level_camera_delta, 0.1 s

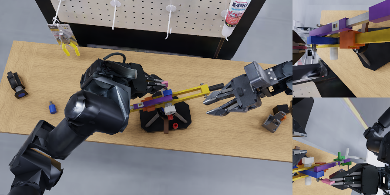R 175 747 262, -81 55 -19, -23 1 97, 23. L 35 768 335, 74 65 18, -23 -1 97, 6. Camera 1164, 0 93 36, 100 0 0

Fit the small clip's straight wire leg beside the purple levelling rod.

R500500500500500500501 L501503500500500500494
